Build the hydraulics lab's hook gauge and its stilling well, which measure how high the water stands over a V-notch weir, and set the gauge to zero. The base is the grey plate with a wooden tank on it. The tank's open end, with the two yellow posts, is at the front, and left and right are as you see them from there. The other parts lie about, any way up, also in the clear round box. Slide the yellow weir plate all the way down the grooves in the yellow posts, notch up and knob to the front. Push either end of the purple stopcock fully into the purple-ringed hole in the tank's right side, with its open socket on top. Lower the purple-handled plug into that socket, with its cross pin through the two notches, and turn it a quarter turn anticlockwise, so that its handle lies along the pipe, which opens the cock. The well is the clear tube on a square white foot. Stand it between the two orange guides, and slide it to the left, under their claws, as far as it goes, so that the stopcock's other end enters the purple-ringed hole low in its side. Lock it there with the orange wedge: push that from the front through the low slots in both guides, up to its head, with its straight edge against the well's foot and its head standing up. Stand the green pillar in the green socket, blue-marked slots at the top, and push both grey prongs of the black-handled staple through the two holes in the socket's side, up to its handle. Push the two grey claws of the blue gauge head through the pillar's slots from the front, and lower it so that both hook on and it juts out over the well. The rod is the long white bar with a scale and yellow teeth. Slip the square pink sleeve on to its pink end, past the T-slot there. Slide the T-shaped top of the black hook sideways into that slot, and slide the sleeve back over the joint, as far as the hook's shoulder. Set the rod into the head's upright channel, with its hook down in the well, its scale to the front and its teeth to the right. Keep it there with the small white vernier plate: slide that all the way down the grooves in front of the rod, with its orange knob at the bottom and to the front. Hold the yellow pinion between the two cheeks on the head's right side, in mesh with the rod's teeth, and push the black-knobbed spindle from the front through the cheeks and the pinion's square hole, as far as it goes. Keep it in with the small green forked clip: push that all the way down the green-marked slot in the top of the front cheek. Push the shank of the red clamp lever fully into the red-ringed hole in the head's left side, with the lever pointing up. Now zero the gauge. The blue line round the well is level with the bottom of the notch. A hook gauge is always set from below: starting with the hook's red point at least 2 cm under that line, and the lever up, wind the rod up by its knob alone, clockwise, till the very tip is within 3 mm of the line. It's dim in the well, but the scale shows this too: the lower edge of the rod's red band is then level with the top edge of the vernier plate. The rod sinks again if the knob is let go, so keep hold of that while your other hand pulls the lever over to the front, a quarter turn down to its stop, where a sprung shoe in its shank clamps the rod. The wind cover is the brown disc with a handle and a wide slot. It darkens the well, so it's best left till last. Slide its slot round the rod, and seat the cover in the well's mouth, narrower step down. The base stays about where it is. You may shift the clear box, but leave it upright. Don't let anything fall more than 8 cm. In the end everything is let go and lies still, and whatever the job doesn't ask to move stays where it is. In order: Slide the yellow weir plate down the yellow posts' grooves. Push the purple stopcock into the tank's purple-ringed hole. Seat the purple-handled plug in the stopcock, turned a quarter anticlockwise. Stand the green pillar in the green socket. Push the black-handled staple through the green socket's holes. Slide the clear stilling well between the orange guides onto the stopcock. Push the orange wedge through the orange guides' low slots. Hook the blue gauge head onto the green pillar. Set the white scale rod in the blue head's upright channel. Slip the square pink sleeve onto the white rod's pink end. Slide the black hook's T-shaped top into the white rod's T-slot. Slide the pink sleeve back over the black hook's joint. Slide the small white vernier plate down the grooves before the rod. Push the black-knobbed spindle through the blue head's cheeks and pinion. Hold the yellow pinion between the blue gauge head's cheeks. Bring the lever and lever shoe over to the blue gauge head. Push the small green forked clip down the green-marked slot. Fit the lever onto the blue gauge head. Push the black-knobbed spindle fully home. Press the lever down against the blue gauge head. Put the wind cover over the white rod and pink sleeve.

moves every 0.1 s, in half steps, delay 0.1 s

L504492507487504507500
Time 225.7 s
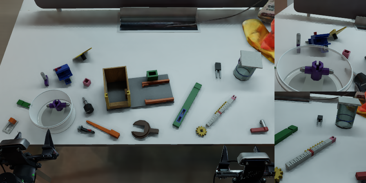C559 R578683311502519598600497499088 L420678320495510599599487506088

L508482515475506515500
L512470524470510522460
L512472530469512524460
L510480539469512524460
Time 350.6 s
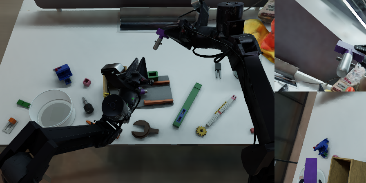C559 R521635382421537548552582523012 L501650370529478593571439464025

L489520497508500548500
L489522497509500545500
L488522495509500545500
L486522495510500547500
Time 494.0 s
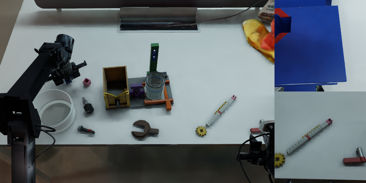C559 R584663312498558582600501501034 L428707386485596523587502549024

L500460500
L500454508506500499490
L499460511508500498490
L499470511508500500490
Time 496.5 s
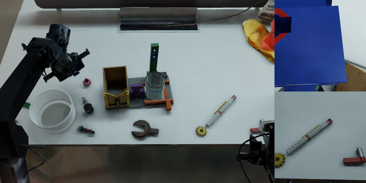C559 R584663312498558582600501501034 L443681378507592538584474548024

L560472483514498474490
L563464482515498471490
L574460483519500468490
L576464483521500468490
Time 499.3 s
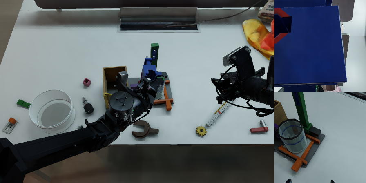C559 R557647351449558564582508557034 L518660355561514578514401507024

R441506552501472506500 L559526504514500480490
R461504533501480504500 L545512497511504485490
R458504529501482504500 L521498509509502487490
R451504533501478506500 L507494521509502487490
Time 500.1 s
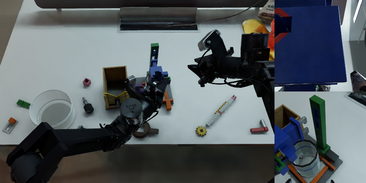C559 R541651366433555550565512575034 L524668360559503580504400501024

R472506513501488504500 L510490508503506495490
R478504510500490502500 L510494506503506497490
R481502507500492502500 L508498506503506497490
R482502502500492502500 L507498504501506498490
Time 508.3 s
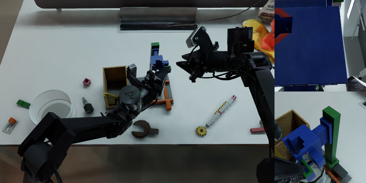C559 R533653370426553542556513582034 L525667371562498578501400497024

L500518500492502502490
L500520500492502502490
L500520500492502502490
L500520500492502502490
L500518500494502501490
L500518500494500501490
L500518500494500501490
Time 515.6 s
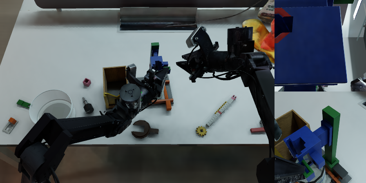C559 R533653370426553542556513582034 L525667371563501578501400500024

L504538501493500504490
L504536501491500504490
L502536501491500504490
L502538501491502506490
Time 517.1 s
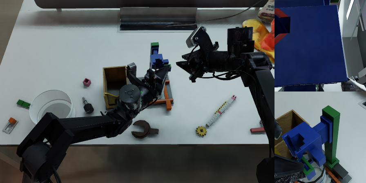C559 R533653370426553542556513582034 L525666371562498578500400497024

L501524498493500504490
L501518498495500503490
L498510500
L496500501
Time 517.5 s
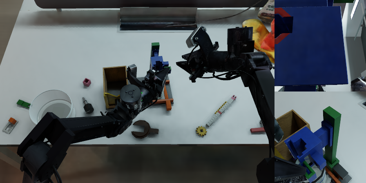C559 R533653370426553542556513582034 L525669371563501578501400501024

hold
L498500500500498502514
L498500500500498502512
L497500503500498500510
L497486503
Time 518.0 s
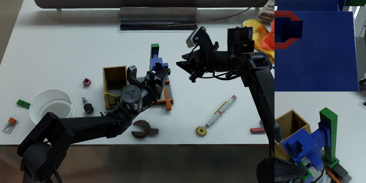C559 R533653370426553542556513582034 L525671371563504578503400503035

L499486502
L500486502
L500488500
L500490500
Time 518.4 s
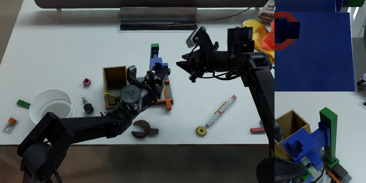C559 R533653370426553542556513582034 L525670371563503578502400503035

L500492502
L500496502
L500496500
hold
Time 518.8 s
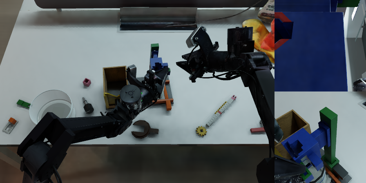C559 R533653370426553542556513582034 L525669371562502578501400502035

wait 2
R509516487503492489500 L485500483
R516530475505484478500 L472502464
R522538472505482470500 L457498451502502508506
R522536474505482470500 L449492447503506512506
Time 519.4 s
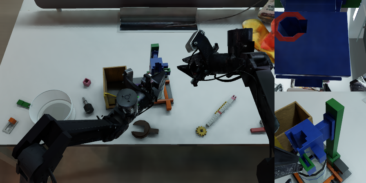C559 R535656368428557539552508585034 L521671367562504578503400503036

R520532481504484474500 L455494454503508514500
R520536481503482472500 L448502468502512522500
R522540480502482468500 L438508476500514533500
R516534483500486475500 L452508483501512527500
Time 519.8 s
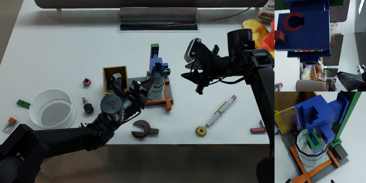C559 R538660364434567533542497591034 L511669360565508576513401500040

R516534483501484473500 L455514487500516531500
R518536481502480468500 L450522488499520537500
R521540476503476462500 L436520493501520543500
R522542474503476462500 L437524495499520544500
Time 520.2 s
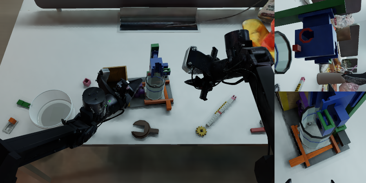C559 R540664361443577528530488594034 L499669359567520571531405497040

R523542476503476462500 L443528496499520544500
R523540476503476462500 L446524497499522544500
R522538474502476460500 L446524499499522544500
R522538474502476460500 L445524502499522544500
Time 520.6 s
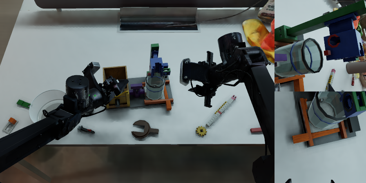C559 R543670357457587524512480597034 L487672360567537565554416492040

R523534476503476462500 L447528501499522544500
R525530475503476462500 L447528501501522543500
R525530475503476462500 L449534503499522544500
R525530475502476460500 L450536505496520542500
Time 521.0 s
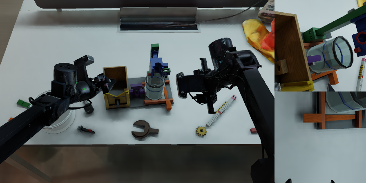C559 R546675353474594521492476597034 L476674363561553559573434484040

R525532475504476460500 L450536506496520542500
R525530477505476462500 L447536509498520542500
R526528479505476462500 L443540512499520544500
R526528481505476462500 L443540512497518544500
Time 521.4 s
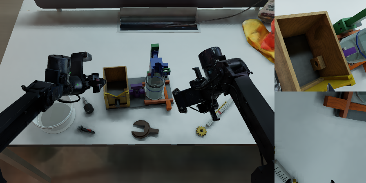C559 R550680348492597521472478593034 L466679366552567553585454475040

R528530479505474462500 L444542514497518544500
R528530479505476462500 L442542517496518542500
R528530479507476461500 L439548520498518542500
R528530479507476461500 L439550522498518540500
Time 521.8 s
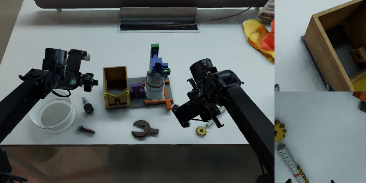C559 R553685344510597524454483587034 L455685371537578549591478465040

R521518486503484472500 L461534510497512528500
R520516489502488477500 L468530510497510521500
R519518487503488479500 L470528512497510519500
R521520484502488477500 L470532512496510517500
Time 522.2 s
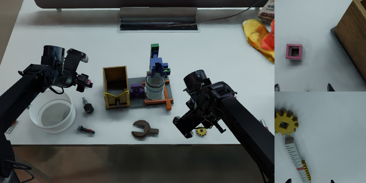C559 R556689341521593529442488581034 L446691376526584548591495459041

R518514489503490479500 L471528507496506516500
R513508495500494485500 L484518502496504509500
R514510490500494485500 L497510497
R517514487500492485500 L502506493
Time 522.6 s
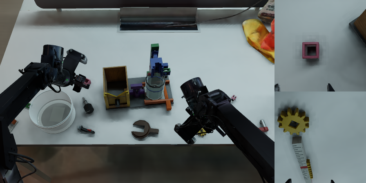C559 R557691340527591532437492577034 L442694378521586547590503456041

R517514485500492484500 L502506491
R516512490500494485500 L500508492
R516512490502494485500 L502508491
R516512490500494484500 L502506493
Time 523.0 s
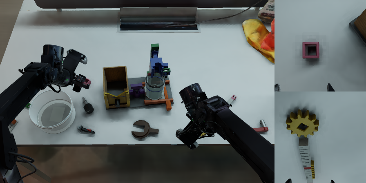C559 R559694338531589534433495574034 L442694378521586547589503455041

R516510490500494484500 L501504496
R513508493501496487500
R511504495500498492500
R510500498
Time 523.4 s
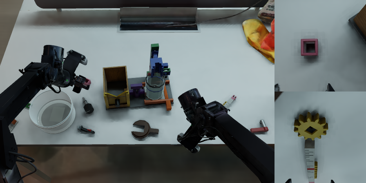C559 R559695336534587535431498572034 L442695377521587546589502455041

R510502498
R510502498
R509504496499500494500
R509502496
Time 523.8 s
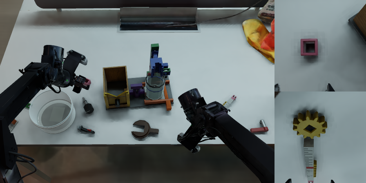C559 R560695336535587536430498572034 L442695377521587545589502455041

R505502497
hold
hold
hold
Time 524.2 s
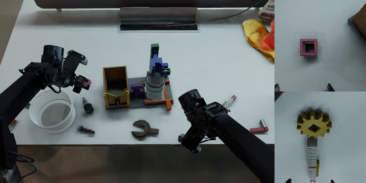C559 R561695336536586536430499572034 L442695377521587545589502455041

hold
R511526512
R520546522
R520550524
R512540522
R507534521
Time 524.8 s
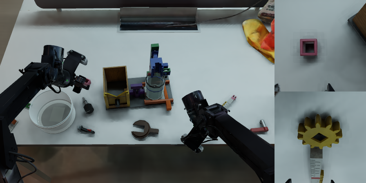C559 R565702339537586535431501572034 L442695377521587545589502455041

R506530517
R503520512
R500516508
R502516508
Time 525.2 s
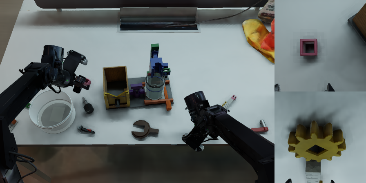C559 R566707341537586535431500572034 L442695377521587545589502455041

R502518508
R502516508
R500516506
R501516506
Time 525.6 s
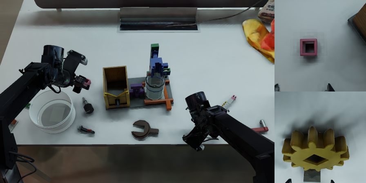C559 R567709342537586535431500572034 L442695377521587545589502455041

R500514506
R499508504
R497504503
R496504501500500502466
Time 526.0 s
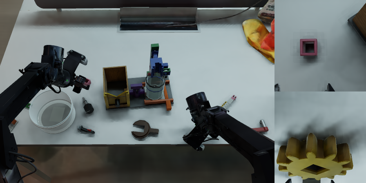C559 R568711343537586535430500572034 L442695377521587545589502455041

R496504501500500502466
R496504501500500502479
R496504501500500502487
R496504501500500502487
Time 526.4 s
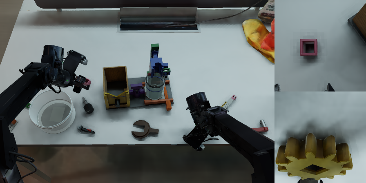C559 R568711343537586536430500572014 L442695377521587545589502455041

R498504500499500502487
R498502499
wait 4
L507526513
L512546524
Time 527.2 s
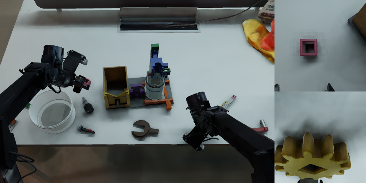C559 R568711343537586536430500572014 L442695377521587545589502455041

L511550528
L511538526
L509526527504500499500
L505522521
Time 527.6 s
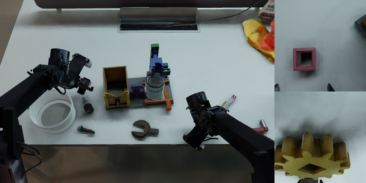C559 R568711343537586536431500572014 L444704381521587544589501455041

L503514514
L505510513
L505508513
L505512511
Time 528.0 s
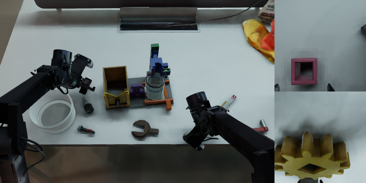C559 R568711343536586536431500572014 L445708383522587544589501455041

L504510509
L505510511
L505510511
L502508510
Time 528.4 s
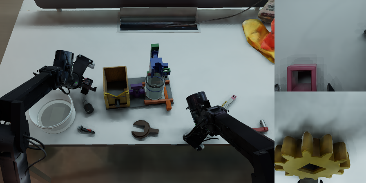C559 R568711343536586536431500572014 L445710384522587544589501454041

L502504508
L501498506
L501498504502498500460
L499498504502498500460
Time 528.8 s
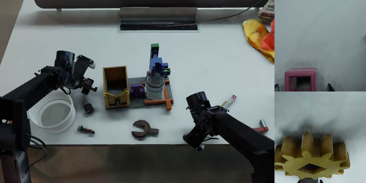C559 R568711343536586536431500572014 L446711385522587544589501455034

L499498504502498500474
L499498502500500500479
L499500502500500500479
L500500500500500500479
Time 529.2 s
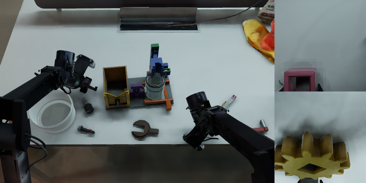C559 R568711343536586536431500572014 L446711386522587545589501455023

hold
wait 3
R497478497
R495456495
R495430505502502500490
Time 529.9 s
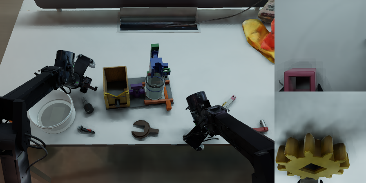C559 R567710342535588533430500571014 L446711386522587545589501455023

R500412523510506498490
R508408531513508495490
R511408526513518501490
R512406524511526510490
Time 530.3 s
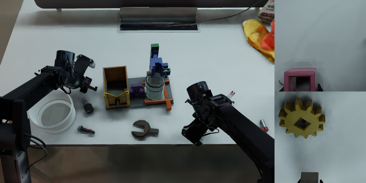C559 R563699343530590531431498572014 L446711386522587545589501455023

R516424521512524507490
R517440516511528510490
R518446512510532514490
R518448514511538518490
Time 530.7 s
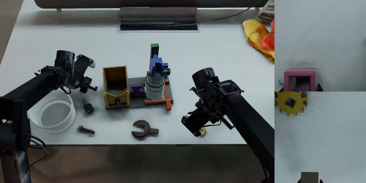C559 R563688344523593528442490581014 L446711386522587545589501455023

R518456512509538518490
R518462512509540518490
R518466512508540516490
R518470512506540517490
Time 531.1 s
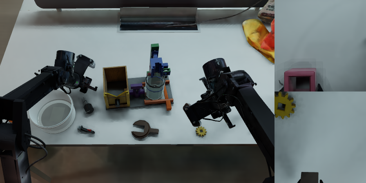C559 R563683344512596524464482591014 L446711386522587545589501455023

R516472513506538517490
R518474512506538517490
R516476513504540517490
R516478514504540517490
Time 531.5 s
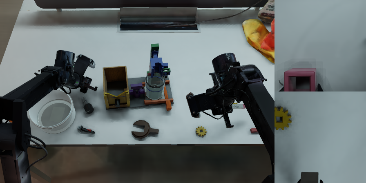C559 R563680344501598520488480597014 L446711386522587545589501455023

R516478514504540517490
R516478514502538518490
R514480515502538518490
R514482513502540518490
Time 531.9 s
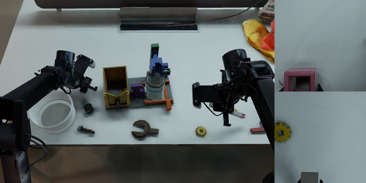C559 R563678344490598518513484598014 L446711386522587545589501455023

R514482515501540518490
R515480517501540518490
R515480517500538516490
R514482515498538517490
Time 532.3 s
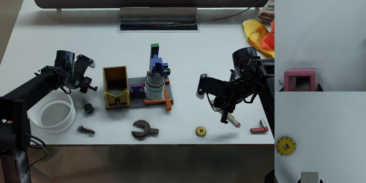C559 R563676344478596517537492593014 L446711386522587545589501455023

R515482517498538517490
R515482517497538519490
R515480517497536519490
R515480517497536519490 L498478499
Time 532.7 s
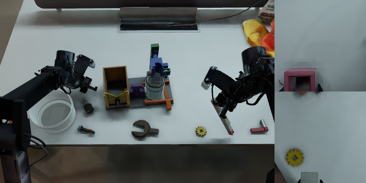C559 R563674345466592517556505583014 L446711386522587545589501455023

R515482517494536518490 L497454495
R515482517496534516490 L501430489503500497490
R516484514495530514490 L505416488506502492490
R514486515499524511490 L507424486506502490490
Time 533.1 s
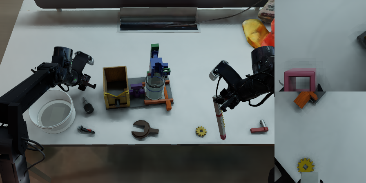C559 R563672346456588519570520569014 L446703384522586546589501455023

R514486515499524511490 L516432473507504486490
R514486515498524509490 L522434464508504483490
R517486516496524509490 L527432458510504481490
R516490514501516504490 L519454477507504486490
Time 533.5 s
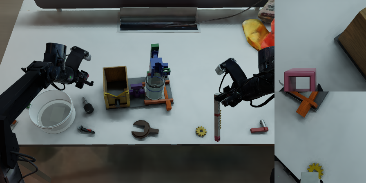C559 R564670346449583521575532557014 L448690379530582549588496453023

R516490514499516504490 L524458473509504485490
R514488515500518506490 L533458461510504483490
R516486514497522511490 L541444450513506478490
R516490513499516504490 L530456474512504482490
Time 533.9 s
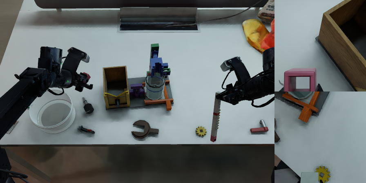C559 R565669347444580522577541548014 L452683372537576553587491451023

R516490513499516504490 L530464472510504483490
R514490515498518507490 L537464460512504481490
R516486514497520511490 L549452448514506476490
R516490514499516504490 L536460470512506482490
